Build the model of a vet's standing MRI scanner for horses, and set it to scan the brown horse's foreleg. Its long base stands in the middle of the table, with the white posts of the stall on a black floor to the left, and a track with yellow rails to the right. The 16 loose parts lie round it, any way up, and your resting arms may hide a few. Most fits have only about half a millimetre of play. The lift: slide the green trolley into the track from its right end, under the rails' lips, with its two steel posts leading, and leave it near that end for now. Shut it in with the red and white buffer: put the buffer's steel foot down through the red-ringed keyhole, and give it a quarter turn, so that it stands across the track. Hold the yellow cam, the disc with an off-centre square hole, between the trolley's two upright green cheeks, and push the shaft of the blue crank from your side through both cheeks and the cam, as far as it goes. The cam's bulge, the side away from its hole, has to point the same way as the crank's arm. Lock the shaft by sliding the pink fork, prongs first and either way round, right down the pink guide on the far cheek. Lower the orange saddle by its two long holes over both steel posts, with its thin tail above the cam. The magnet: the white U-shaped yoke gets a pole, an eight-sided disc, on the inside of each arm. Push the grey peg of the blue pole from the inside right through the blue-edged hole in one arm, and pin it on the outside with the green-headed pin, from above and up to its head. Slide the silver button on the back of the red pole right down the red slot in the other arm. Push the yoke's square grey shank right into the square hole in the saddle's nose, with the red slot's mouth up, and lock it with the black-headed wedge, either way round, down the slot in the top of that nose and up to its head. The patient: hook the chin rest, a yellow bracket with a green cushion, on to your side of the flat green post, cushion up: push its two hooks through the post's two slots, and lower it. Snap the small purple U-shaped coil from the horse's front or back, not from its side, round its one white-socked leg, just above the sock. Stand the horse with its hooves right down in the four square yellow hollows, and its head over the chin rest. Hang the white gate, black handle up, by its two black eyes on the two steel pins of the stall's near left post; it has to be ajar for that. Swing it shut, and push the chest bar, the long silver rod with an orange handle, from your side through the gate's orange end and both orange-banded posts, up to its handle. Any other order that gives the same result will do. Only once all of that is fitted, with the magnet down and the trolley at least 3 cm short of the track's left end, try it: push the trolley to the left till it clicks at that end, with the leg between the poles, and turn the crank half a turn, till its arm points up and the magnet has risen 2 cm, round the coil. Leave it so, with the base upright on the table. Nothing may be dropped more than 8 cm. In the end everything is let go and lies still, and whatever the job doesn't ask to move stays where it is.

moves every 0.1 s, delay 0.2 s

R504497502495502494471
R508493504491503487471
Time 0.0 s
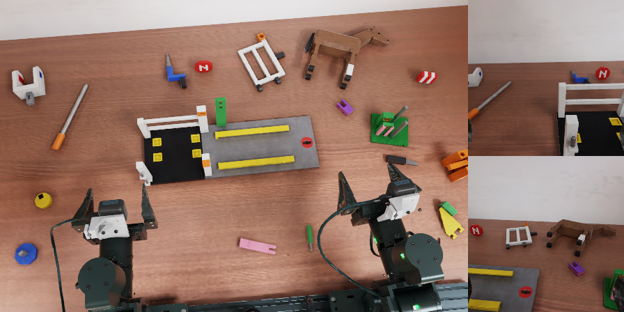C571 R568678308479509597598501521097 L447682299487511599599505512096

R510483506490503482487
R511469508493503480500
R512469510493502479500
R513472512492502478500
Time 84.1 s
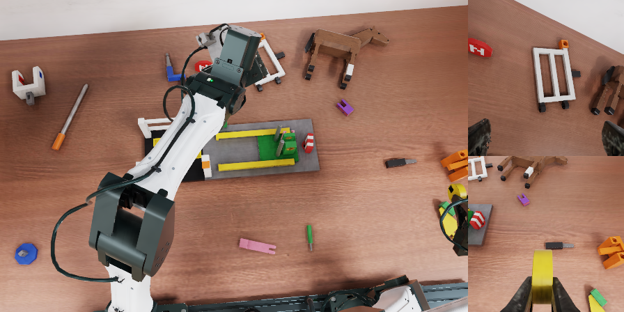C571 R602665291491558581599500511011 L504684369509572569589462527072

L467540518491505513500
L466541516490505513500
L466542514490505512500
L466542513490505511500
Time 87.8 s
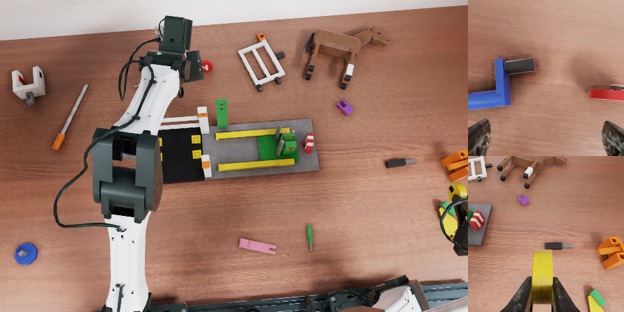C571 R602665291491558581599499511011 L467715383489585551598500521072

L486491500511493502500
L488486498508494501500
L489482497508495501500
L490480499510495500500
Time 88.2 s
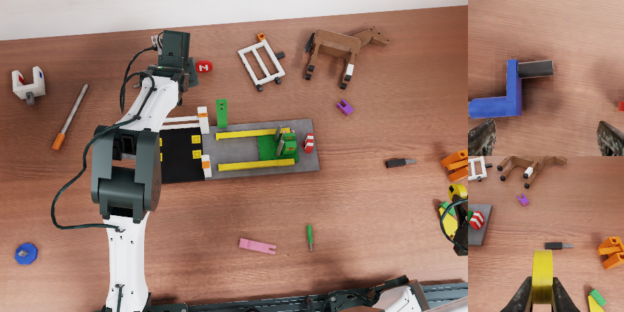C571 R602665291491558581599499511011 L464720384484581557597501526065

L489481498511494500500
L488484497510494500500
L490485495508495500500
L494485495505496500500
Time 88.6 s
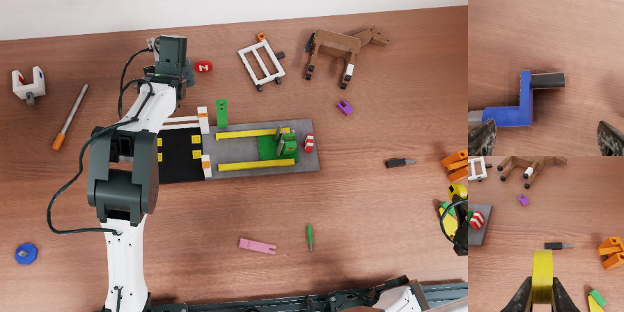C571 R602664291491558581599500511011 L461719385481575563596500529065

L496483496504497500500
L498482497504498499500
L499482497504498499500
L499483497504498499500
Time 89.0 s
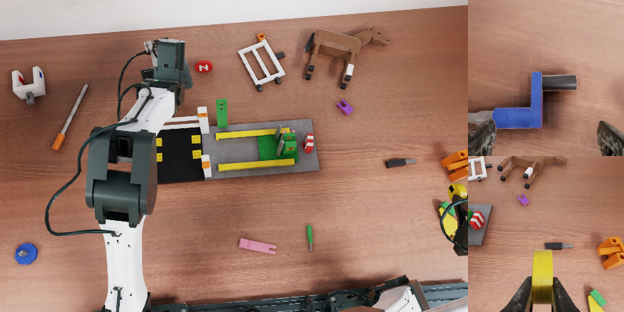C571 R602664291491558581599500511011 L459719385478573564595500532065

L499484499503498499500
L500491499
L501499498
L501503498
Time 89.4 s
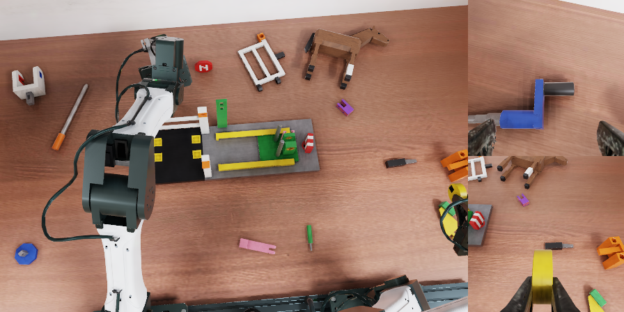C571 R602664291491558581599500511011 L459715384478571567594498533065

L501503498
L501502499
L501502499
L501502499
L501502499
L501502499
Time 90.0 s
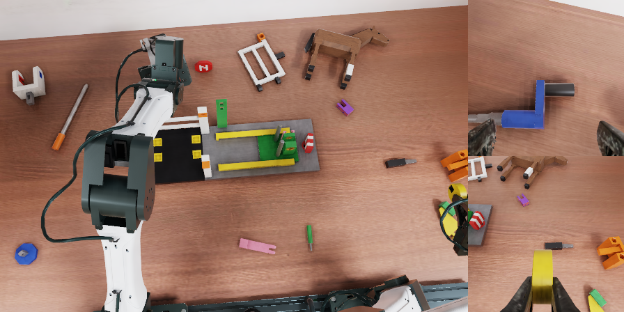C571 R602664291491558581599500511011 L459714384477571567594498534065

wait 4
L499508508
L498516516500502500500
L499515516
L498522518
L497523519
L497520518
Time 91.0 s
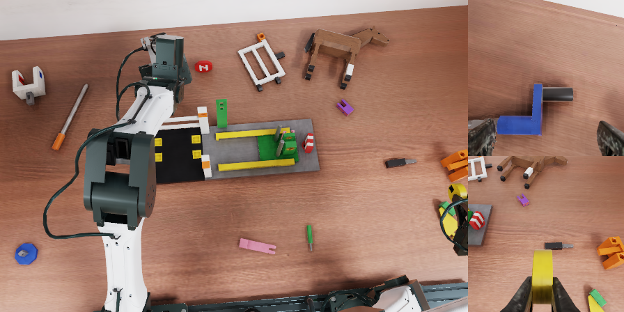C571 R602664291491558581599499511011 L459716386477571567594498534065

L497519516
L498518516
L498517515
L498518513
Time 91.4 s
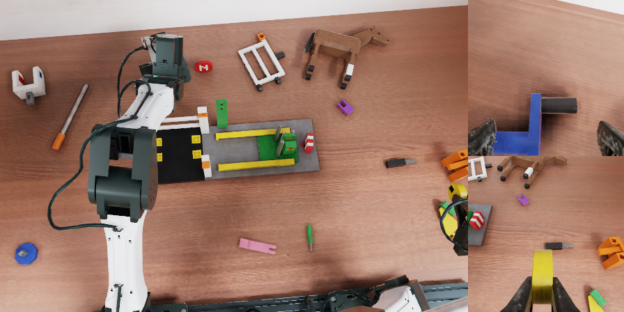C571 R602664291491558581599499511011 L458719390477571567594498534065

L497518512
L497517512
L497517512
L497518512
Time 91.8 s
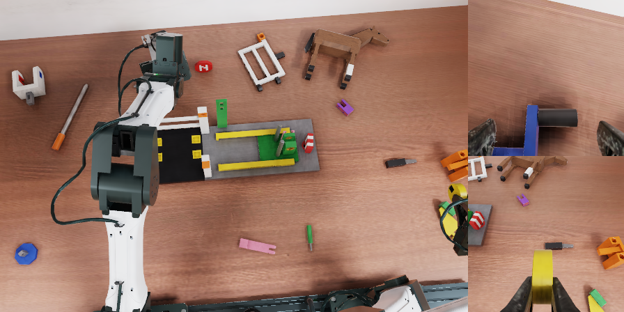C571 R602664291491558581599499511011 L457721392477571567594498534065

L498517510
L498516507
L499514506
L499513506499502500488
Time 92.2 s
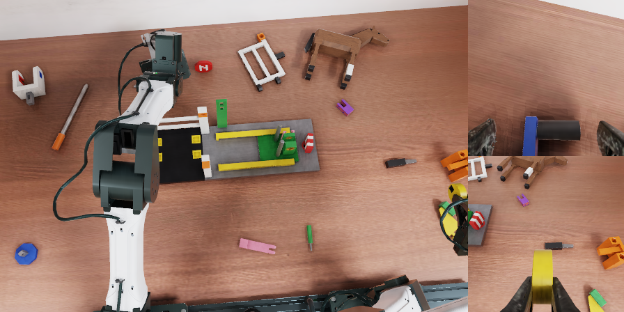C571 R602664291491558581599499511011 L457723394477571567594498534065

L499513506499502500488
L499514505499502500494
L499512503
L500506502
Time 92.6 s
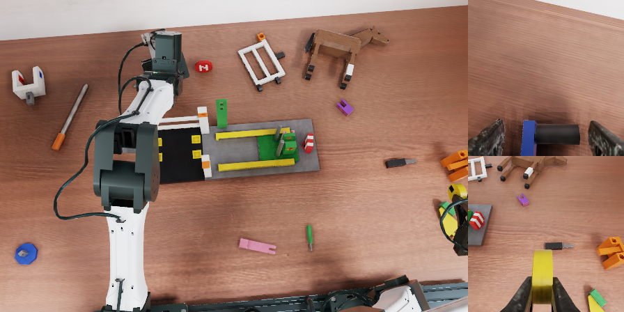C571 R602664291491558581599499511011 L457724395478571567594498534053

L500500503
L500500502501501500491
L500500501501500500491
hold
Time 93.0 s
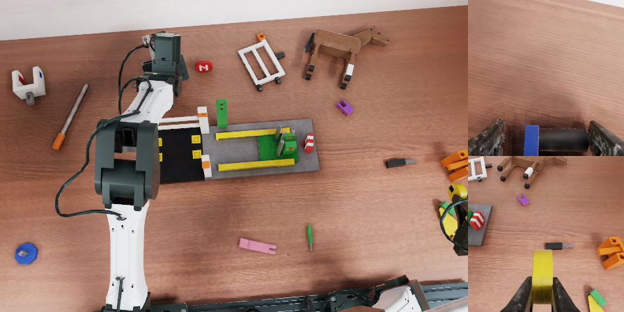C571 R602664291491558581599499511011 L456726395479571567595498532048

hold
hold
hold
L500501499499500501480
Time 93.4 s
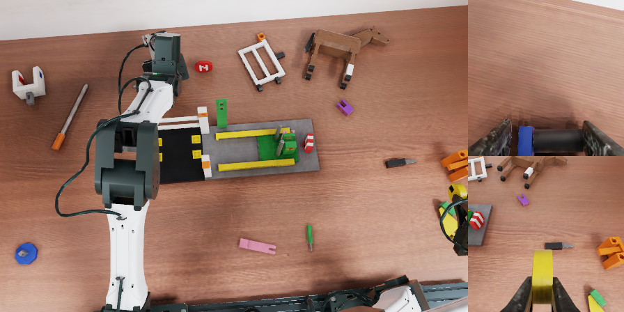C571 R602664291491558581599499511011 L456726395479571567595498532045

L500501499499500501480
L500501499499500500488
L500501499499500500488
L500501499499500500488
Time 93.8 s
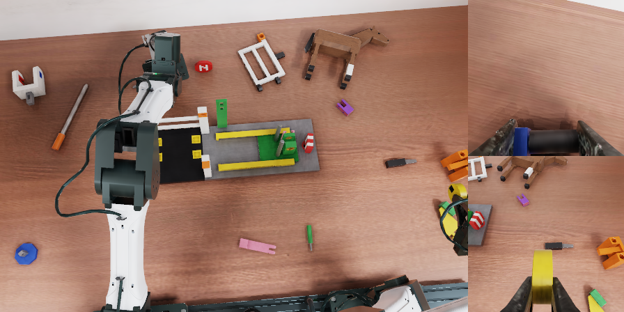C571 R602664291491558581599499511011 L456726395479571567595498532037

hold
hold
hold
hold
hold
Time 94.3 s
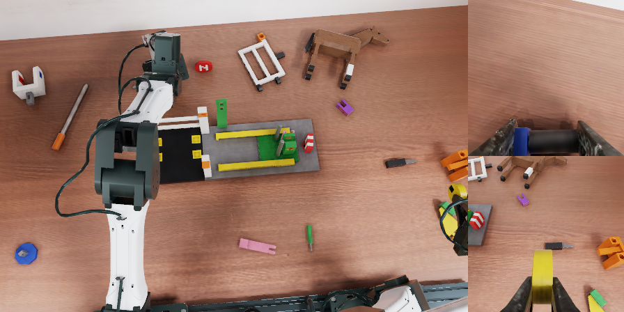C571 R602664291491558581599499511011 L456726395479571567595498532037

hold
R499498509500492500490 L500488500
R497497518500484499490 L501476499
R497497523501480499490 L511466504498504500490
R496497523501480498490 L521456510497508501490
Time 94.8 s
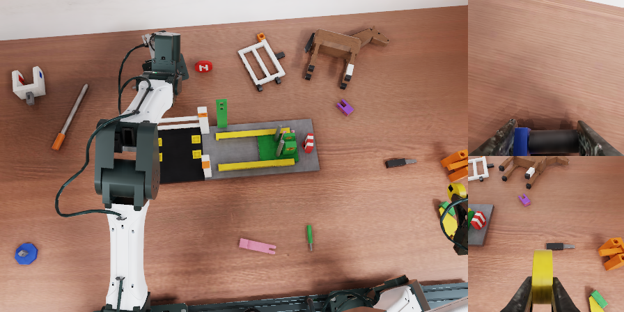C571 R602665293488558581599500515011 L456726395479573566595499532037

R496496520502483497490 L527449518500510500490
R495496520502484497490 L536456514503512500490
R494497520502484497490 L546473503502515500490
R494498521502483498490 L552483494500517500490
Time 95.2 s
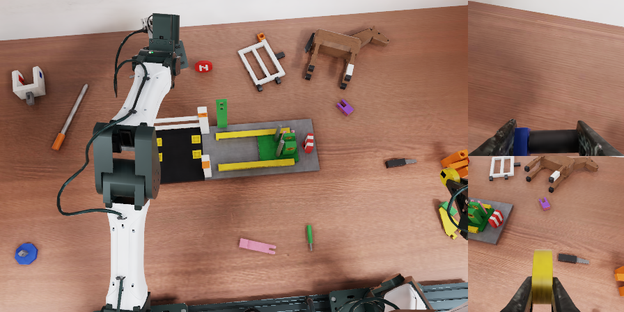C571 R601665300471558576594503533011 L458715397481576562596501528037

R496498515502488498490 L540483495501513500490
R495499515503487497490 L538476494503513500490
R492499518503486497490 L539471491504513499490
R491501522503483498490 L545466487504515499490
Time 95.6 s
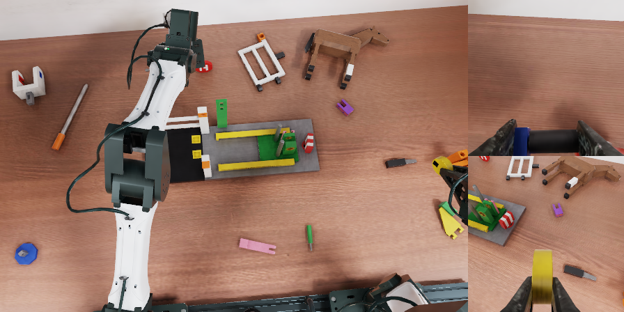C571 R599666305460558571588504547011 L471713396489578562599502515037

R493500516502488498490 L538464489505512499490
R492501516503488498490 L539457489507513498490
R490502519503486498490 L539456486507513498490
R488504523502484499490 L543456482507515498490
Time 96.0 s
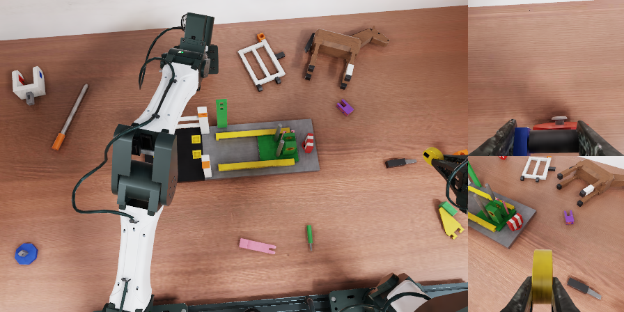C571 R596667310451557565581503558011 L481713393495579561600503504037

R491503517502488499490 L536460486507512498490
R490503516503488498490 L537461484507513498490
R487504519504486499490 L537463481507514498490
R483507523503484499490 L541462476507515498490
